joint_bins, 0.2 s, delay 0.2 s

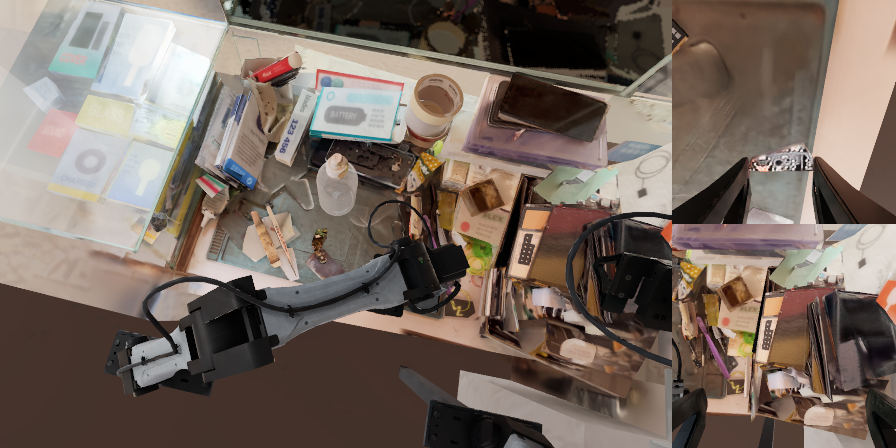R joints -12 76 99 -83 -5 -12, 277 -354 333, 50 -2 -87, 2 -100 3, 98. L joints -60 136 113 -71 0 29, 221 -73 39, -3 6 -100, -100 -2 3, 41. Camera 151 0 776, 24 5 -97, 20 -98 0

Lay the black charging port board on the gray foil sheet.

128 128 128 128 128 128 255 141 105 95 139 128 92 78
